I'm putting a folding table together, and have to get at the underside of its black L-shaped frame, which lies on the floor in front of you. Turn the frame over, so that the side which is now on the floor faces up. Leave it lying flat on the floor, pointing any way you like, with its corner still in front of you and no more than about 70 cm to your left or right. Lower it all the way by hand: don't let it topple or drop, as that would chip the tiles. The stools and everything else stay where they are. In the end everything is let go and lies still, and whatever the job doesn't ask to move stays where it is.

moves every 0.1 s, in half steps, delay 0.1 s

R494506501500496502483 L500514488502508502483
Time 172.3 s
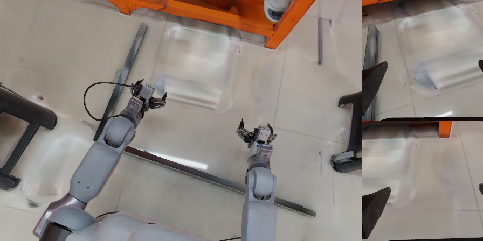C577 R593830325515556581598502481102e573785174 L496830359538558572587503452101e420786227

R488510502501490504483 L499526476501516506484
R483516504501486506488 L494546457500528512488
R479520503499482510500 L497550447502536512500e419462517
R477516503499482510500e554482505 L494552441500536516500
R482512502499484508500e556480506 L499550435500536516500
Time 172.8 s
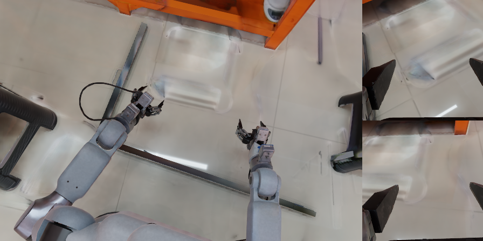C577 R589832326501556583599508493085e578784174 L496838351548560564574511434085e408781229

R478512501497482510500 L502540438500536516500
R476510501495482509500 L498540437496536518500
R482504502495484509500 L500532439496536516500
R478502499495482509500 L500528441498534518500
R480500497493482509500e550476519 L500526439495534520500
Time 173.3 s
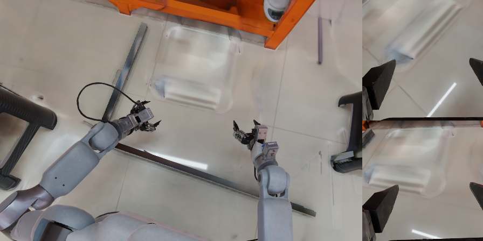C577 R582834326483558580598518508085e589780176 L496847335557569545547518414085e395772236

R480498497491484509500e554472519 L502522440493534519500
R480496495491484509500 L502518444495532520500
R475494493493484509500 L502518442495532520500
R479492491493484509500 L504516438493532521500
R477490491490484511500e547468523 L502512440493532523500
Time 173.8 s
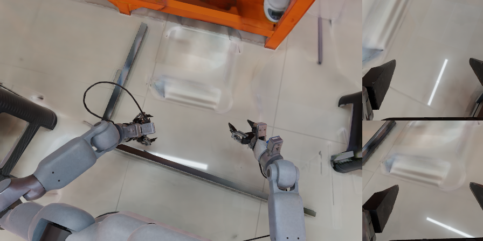C577 R576833324466561571594528521085e599775181 L495854319553581524516519403085e389766245

R479488491490484511500e553462525 L506508440493532521500
R480488487491484509500 L504508440491530523500
R476488485489484509500 L504506438491528525500
R478486485491486509500 L506502440493528523500
R489490494495492505500e536466517 L507498463496518512500
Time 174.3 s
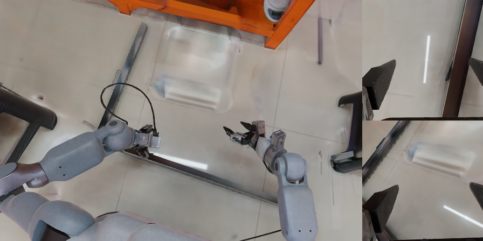C577 R569829321450563560586539531085e608768186 L495857303537593505486511402085e390763257

R491494493495494503500e540462516 L506498469497514510500
R491496489494492503500 L501500466496514514500
R487494492495492505500 L507498467496514512500
R493496495497494504500 L506498471497512510500
R497498495e529468512 L505498480499508506500e512514498
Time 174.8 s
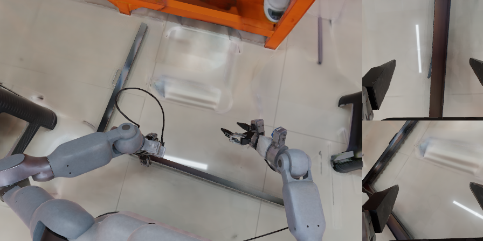C577 R566827319443562554582545535085e614763189 L495857295527596497472505404085e394763263

R499498496498498502500e533462513 L504498484499506504500e512516489
R499500494496496499500 L503498480497504504500
R495498495 L502498484497504506500
R497498495498496502500 L502498484497506506500
R495498495e520472515 L504498484497504504500
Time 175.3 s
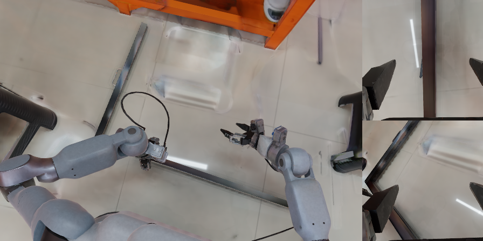C577 R565826318441562551580547536085e618758191 L495857291521598494466502406085e396765262

Re524468515 L502500488499504504500e513520482
R503502496 L503500490
L503498494
hold
hold
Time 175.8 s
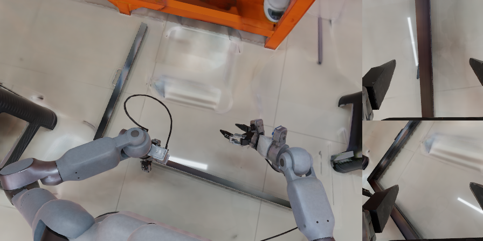C577 R564826317440562550580547537085e621754193 L495856289519598494464501407085e399768260

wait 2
L504524501500500500481
L508548503500500500481
L507566505497498504487
L505574505495498503500e544540476
L507564509495498503500e540538473
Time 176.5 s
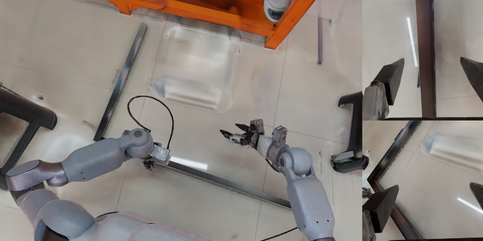C577 R564826317440562550580547537085e621754193 L497865290519598493464500407066e403772259

L504564501495496503500
L506560501
L505556497
L501534494e519518476
L501528496e520518472
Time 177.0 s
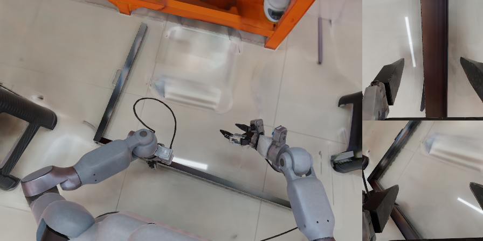C577 R564826317440562550580547537085e621754193 L499879290517598492465498406066e411779254

L505528497
L502528498
L500522498
L500518498
L502518498e515512478
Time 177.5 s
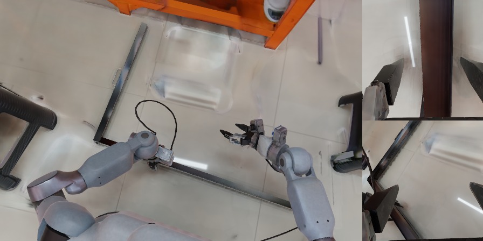C577 R564826317440562550580547537085e621754193 L500885290517598492465498406066e415781251

L503518496e517514476
L503516494
L498516500
L500510500500498500460
L500504500500500500460
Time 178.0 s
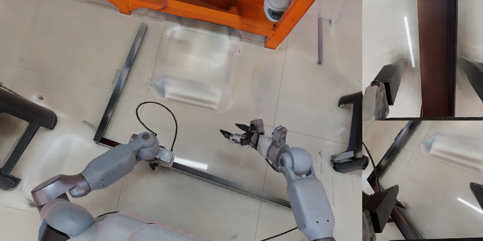C577 R564826317440562550580547537085e621754193 L501889289517598491465498406060e417783248

L500502500500500500460
L500500500500500500465
L502500502500500500472
L502500502500500500472
L500502502500500500472
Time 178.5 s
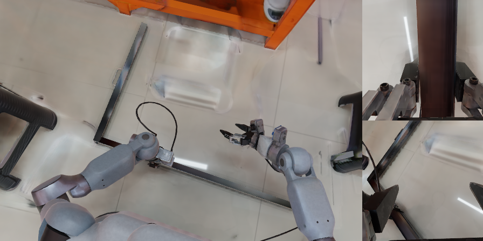C577 R564826317440562550580547537085e621753193 L501889289517598491465498406029e417783247

L500500502
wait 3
L502492502504500499490
L502484502506500497490
R498498500 L501474494509500495490
R496498497498498502500e515476510 L503464492511500493490
R495496495e520470517 L506458483513500492490e473496446
R499498494496496501500 L507456477514500490490e470494435
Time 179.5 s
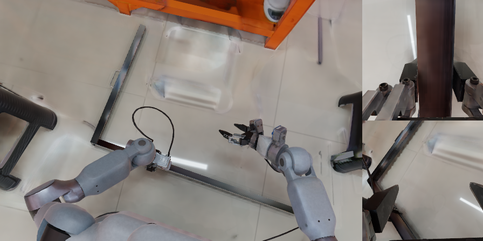C577 R563825317439562550579549537085e622752194 L497886286518598496466502406030e412782243

R493496489495492503500 L506450469512502485490
R493492491495492505500 L502446468514502484490
R491492489493492505500e514476518 L501446478519504482490e451472429
R489490488493492505500e515472522 L502448482521506481490e453468427
R492490487494492503500 L505450497521506479490
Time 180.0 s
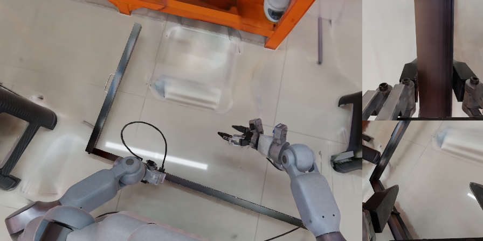C577 R561822314433561543574554540085e625747197 L495878277528596507465517408030e401777227

R492492487493492505500 L503452506521506479490
R491492489493492505500 L508450517523506481490
R493492491493494505500e511476520 L513450522523506481490
R489490490493494505500e513470522 L521448525523506481490
R496492487494492503500 L521446527523506481490
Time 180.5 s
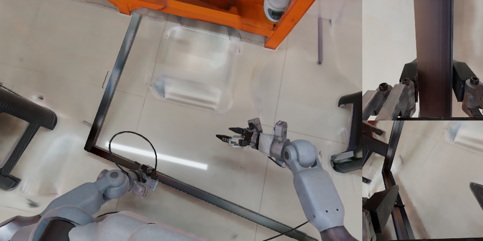C577 R558819311427559534568560542085e627743201 L494870277542588520464537414030e391768218

R496492487494494503500 L524444530523508481490
R493492489495494503500 L528444532525510481490
R490488486495492505500e509474521 L534440535527510479490
R492488487493492505500e511468526 L536436535527510479490
R494488485491492505500 L540430536529510478490
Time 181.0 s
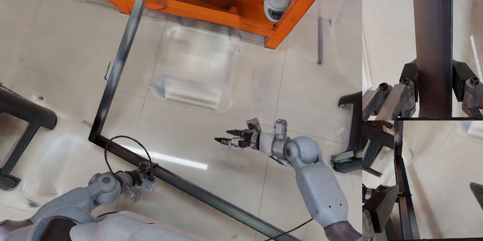C577 R555816307422557526563565543085e628738205 L497861282555577532465557426030e386762216

R492486485491492505500 L541426538532510476490
R490482486491492507500 L544424536532510474490
R488480486493490507500e506472527 L542426532532512474490
R490480485493490505500e508464529 L543424528534512474490
R490480483491490505500 L543422526534510474490
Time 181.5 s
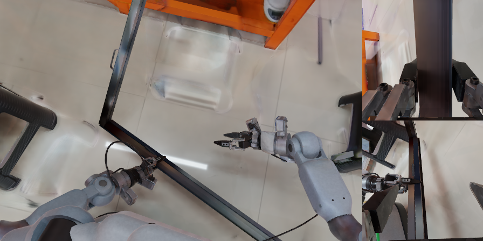C577 R552811303417554516555572543085e630734210 L505847289572555543471580447030e384760216

R488478484491492505500 L546422520532510474490
R490478486491492505500 L546420518532510472490
R490474485491490507500e502466529 L546414518532510472490
R490476485491490507500e502462533 L544414516532510472490
R494478485492490503500 L545412514532510472490
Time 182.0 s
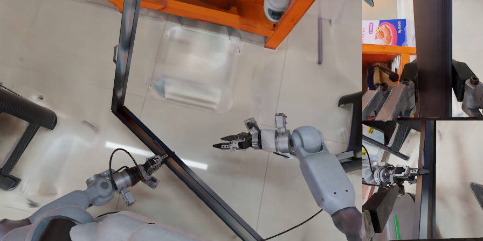C577 R549805298413549505547579541085e630727215 L514831292584527547485595473030e385762217

R494476485492492503500 L543414512532510472490
R494472485491492505500 L541414510532510472490
R494472483489490505500 L539412509532510472490
R496472485489490505500e494452542 L535412507532510472490
R500472486489490505500 L533412507532510472490
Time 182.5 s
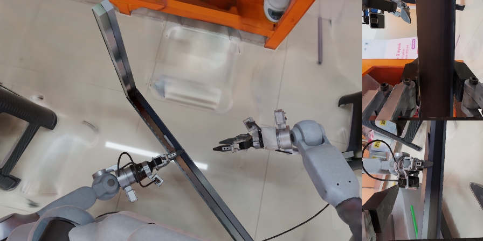C577 R547797294411544493539584537085e630719222 L523815292591496541504600500029e390767220

R502474486490490503500 L529418506528508475490
R499474490490492503500e491456535 L527420506526508475490
R499472492492494503500e489456533 L524424503525508477490
R503478490492494501500 L522430503523508479490
R503482492492494501500 L518440502519508482490
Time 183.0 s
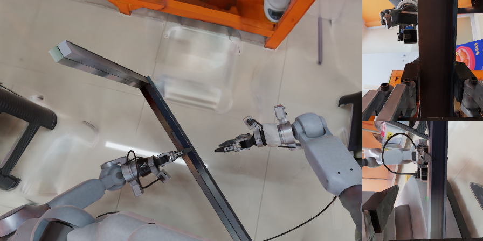C577 R546789291410539483533589532085e628709230 L529800292591472530522595521028e396773226

R501482494494494501500 L514444502516506484490
R503486496496496501500e488468527 L512452502514504486490
R502488498496496499500e486466526 L510456501512504487490
R504498499 L506466503507502491490
L504474503503500492490
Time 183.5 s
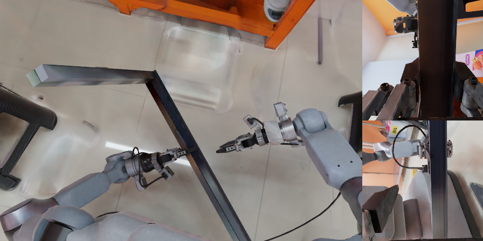C577 R547785289410537478530591530085e626703235 L531793291590462522530590530028e399775230

L502478502501500494490
L502476502501500494490
L502476502503500494490
L502476502503500494490
L502480502
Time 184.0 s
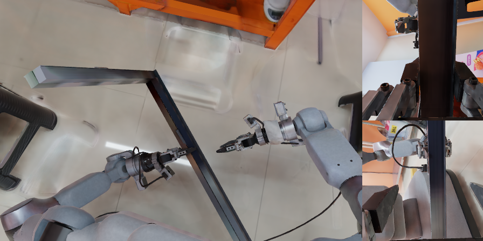C577 R547785289410538477531591529085e626702236 L531792292590461522531590531028e399776230

L502486502
L500492502
L500496500
hold
hold
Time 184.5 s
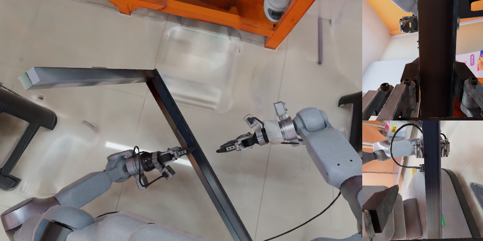C577 R547785289410538477531591529085e626702236 L531790292589460521533589531028e399776231

hold
R475512495502500498481
R451522489503500496481
R434524479502498498486
R436524479504498499500e487488522
R442520482504496499500e482480530
